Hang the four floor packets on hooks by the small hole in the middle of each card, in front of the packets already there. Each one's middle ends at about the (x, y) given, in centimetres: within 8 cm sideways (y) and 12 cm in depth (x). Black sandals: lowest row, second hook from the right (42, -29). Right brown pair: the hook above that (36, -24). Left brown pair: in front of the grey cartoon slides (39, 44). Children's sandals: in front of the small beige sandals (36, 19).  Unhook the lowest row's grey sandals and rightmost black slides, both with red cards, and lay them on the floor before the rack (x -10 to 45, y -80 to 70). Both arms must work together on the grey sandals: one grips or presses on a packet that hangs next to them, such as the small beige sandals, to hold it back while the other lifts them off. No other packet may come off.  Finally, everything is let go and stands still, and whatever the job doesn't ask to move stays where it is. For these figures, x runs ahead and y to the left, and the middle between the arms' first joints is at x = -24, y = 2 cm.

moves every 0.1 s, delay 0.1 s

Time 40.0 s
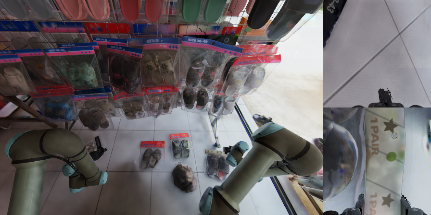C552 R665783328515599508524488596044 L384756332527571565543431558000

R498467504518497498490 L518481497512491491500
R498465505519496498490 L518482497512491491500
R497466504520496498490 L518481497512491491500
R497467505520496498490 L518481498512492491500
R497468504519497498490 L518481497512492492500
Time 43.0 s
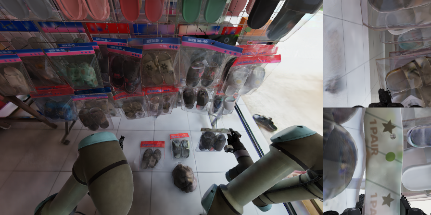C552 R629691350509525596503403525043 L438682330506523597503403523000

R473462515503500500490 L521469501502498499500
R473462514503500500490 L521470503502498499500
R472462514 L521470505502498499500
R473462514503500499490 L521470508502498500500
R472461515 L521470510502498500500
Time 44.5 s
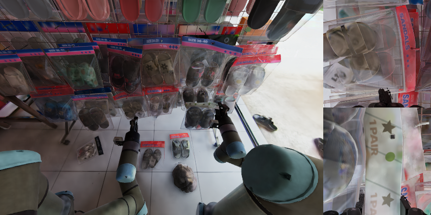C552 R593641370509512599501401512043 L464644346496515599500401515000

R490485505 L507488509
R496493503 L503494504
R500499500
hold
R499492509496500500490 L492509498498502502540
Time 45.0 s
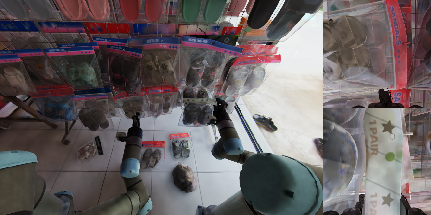C552 R589636372509510599501401510043 L467640349495514599499401514000

R497484518492500501490 L484519496495503504540
R496474529489499501490 L470537492491506506540
R495472532488499501490 L462547490488508508540
R496478531491500500490 L455555488486510509539
R497487527494500500490 L455555488486510509527
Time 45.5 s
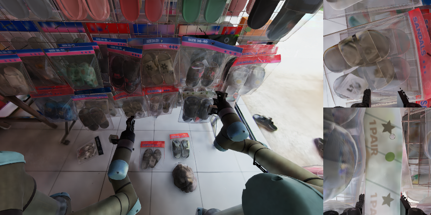C552 R588628382508524597502403524043 L456654346501526597509404526041

R499497521 L454556487486510509516
R499500518 L453557487486510510500
R498504514 L453558488486510510500
R499505512 L454558489486510510500
R499506510 L454558489485510509500
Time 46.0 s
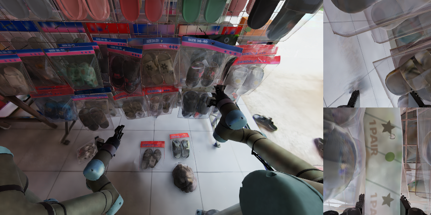C552 R587627391508528596502404528043 L435680340511547587528414543062

R499506510 L453557489485510510500
R499504507 L452558491485509509500
R500501503 L452558492486510510500
L453558494486510509500
L453558494486510510500
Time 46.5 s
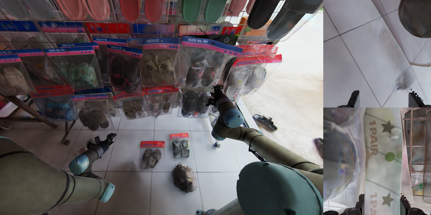C552 R587629394508528596502404528043 L413706336514568572547432555062

L453558495485509510500
L453557496485510510500
L452557497485510509500
L452557498486510509500
L452558499486510509500
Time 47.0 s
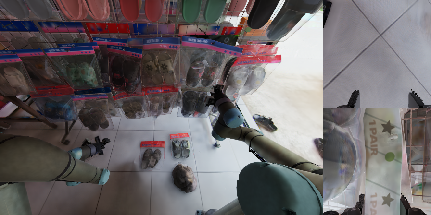C552 R587629394508528596502404528043 L391732334512585552565454560062

L452557499486510510500
L452557500485510509500
L452557499485510510500
L453555500486510509500
L455553499487509509500
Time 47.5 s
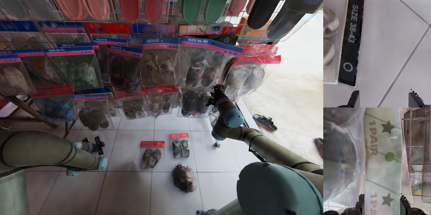C552 R587629394508528596502404528043 L369758333505595530580478556062

L466541500490507506500
L475530499493505505500
L489514499497502502500
L495506499
hold
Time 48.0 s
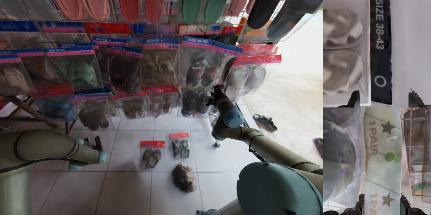C552 R587629394508528596502404528043 L357772333499598518586492551062

hold
hold
hold
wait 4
R500500500500500500519
R500500500500500500519
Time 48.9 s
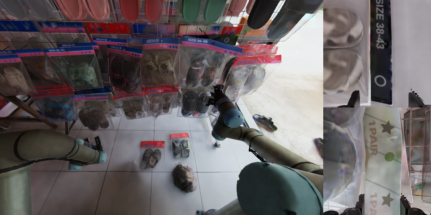C552 R587629394508528596502404528043 L357772333499598517585492551062

R500500500500500500519 L500509502496500500500
R500500500500500500514 L501519504492500500500
R499498491 L501525505490500500500
R499496482 L502523504491500500500
R497492469 L501520502493500500500
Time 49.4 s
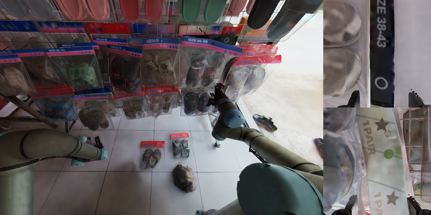C552 R587628392508528596502404528062 L357778334499600508585496552062

R497490462 L501517501495500500500
R495487451 L501516500496500500500
R495485444 L501515500496500500500
R495485444 L500513501
R496486447 L500510500
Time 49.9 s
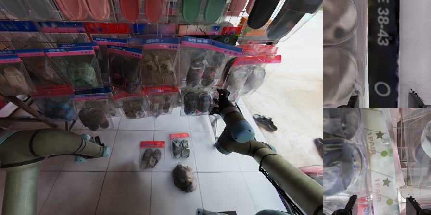C552 R585622372508528596502404528062 L357786334500600501585500552062

R497490461 L500505500500500500460
R497493472 L500502500500500500460
R498498488 L500500501500500500460
R499500494 L500501500500500500460
L501499499500500500460
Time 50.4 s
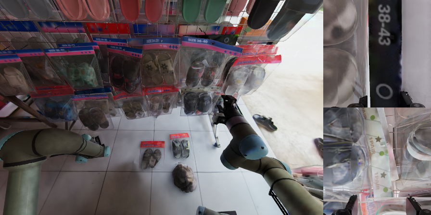C552 R584618358508528596502404527062 L357788335500600500585500552042

L501499501500500500460
R500500500 L500500500500500500460
L500500500
hold
hold
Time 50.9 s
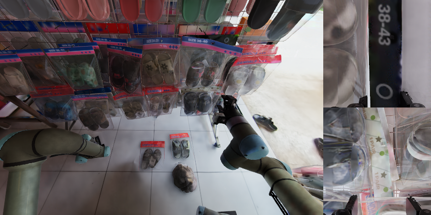C552 R584618358508528596502404528062 L357788335500600500585500553042

hold
hold
L505494499503498498490
L510488499506496495490
L516481499510493492490
L517478500511492491490
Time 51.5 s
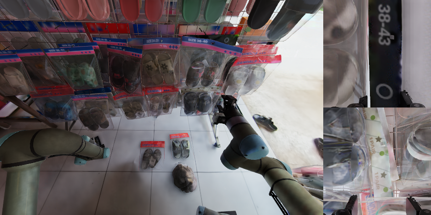C552 R584618358508528596502404528062 L360785334503600505583494555042

L518477499512491491490
L518477499512492491490
L518478499512492492490
L518478499512492492490
L517478500512491492490
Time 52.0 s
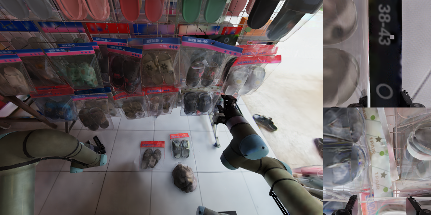C552 R584618358508528596502404528062 L368776333515596524573473562042

L517478500512492491490
L517479499512492491490
L517481498512492491490
L518481498512492492490
L519481498512492492490
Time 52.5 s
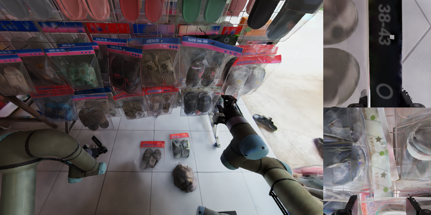C552 R584618358508528596502404528062 L375766333523586545560451564042

L519480498512492492490
L518480498512492491490
L518480498511492491490
L518481498511492491490
L518481498511492491490
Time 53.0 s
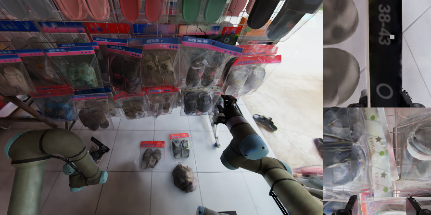C552 R584618358508528596502404528062 L383757332527573563544433559042

L517481498512492492490
L517481497512492492490
L518481497512492492490
L518481498512492491490
L518481498512492491490
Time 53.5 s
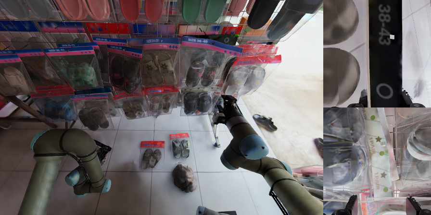C552 R584618358508528596502404528062 L391748331526556579527417549042

L517481498511492491490
L517480498511492492490
L515483498510493493490
L513485498509494494490
L507492499505496496490
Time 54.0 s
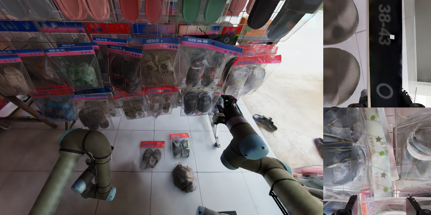C552 R584618358508528596502404528062 L398740330522538590511407536042

L504496500502498498490
hold
hold
hold
L507492500501499500490
L514483500
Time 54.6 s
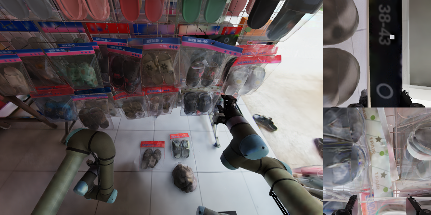C552 R584618358508528596502404528062 L400738330520534592507406534042

L522475500503498500490
L523472500503497500490
L525472500503496500490
L524471500503496499490
L525471501503497499490
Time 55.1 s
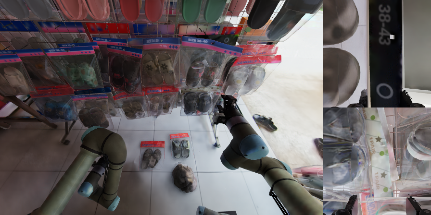C552 R584618358508528596502404528062 L409728330516531594506405531042

L525471500503497499490
L524471500503497500490
L524472500503496500490
L524471500503496500490
L525472500503497500490
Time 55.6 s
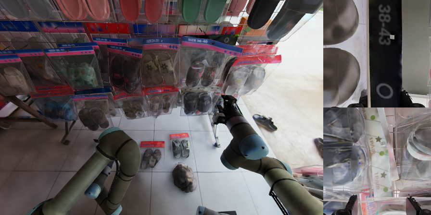C552 R584618358508528596502404528062 L420715330511527596504404527042

L525472500503497500490
L524472500503497499490
L524471500503496499490
L524472500503497499490
L525471500503497500490
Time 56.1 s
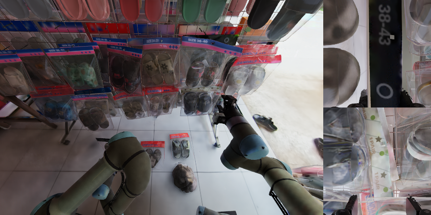C552 R584618358508528596502404528062 L431703330506522597502403522042

L524472500502497500490
L524471501502497500490
L523471502502497499490
L522470503503497499490
L521470504503497499490
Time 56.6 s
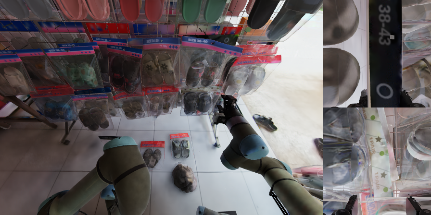C552 R584618358508528596502404528062 L442690330501519598501402519042

L521469506502498500490
L521469507502498500490
L520469508
L519469509502498499490
L517468510
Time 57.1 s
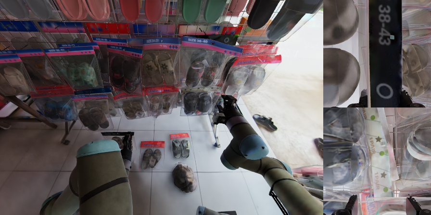C552 R584618358508528596502404528062 L451677333498516599501401516042

L517468511
L516468513501499500490
L515468514
L513468515
L512468515
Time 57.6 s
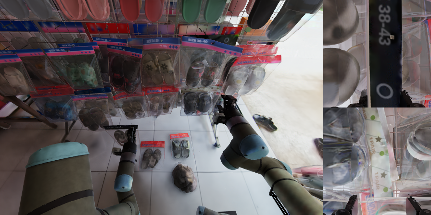C552 R584618358508528596502404528062 L458663339496515599500401515042

L512468516
L513468516
L512468516
L512468516501499499490
L511471514
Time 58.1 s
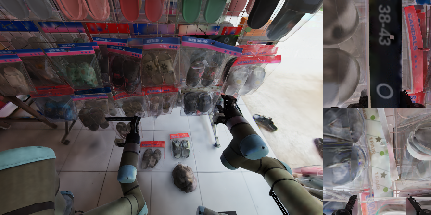C552 R584618358508528596502404528062 L464649346496515599500401515041

L510475512
L505485507
L502493503
hold
hold
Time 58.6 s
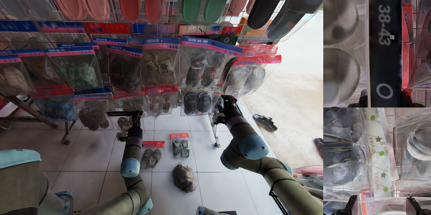C552 R584618358508528596502404528062 L467641349495514599499401514042

L500493509
L500487518499500500490
L501482526498500500490
L501481527
L501481529498501500490
L500482529
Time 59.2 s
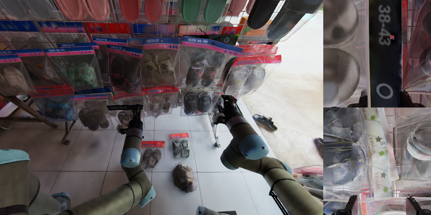C552 R584618358508528596502404528062 L467635358496516599499401516041

L500489527
L500495525
L499502520
L499502516
L499505511
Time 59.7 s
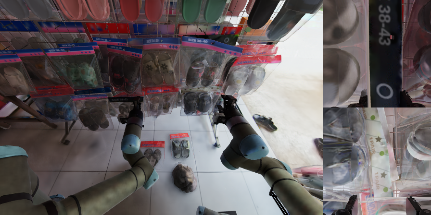C552 R584618358508528596502404528062 L467632369496517599500401517041

L500506511
L500507510
L500506511
L500504507
L500502504
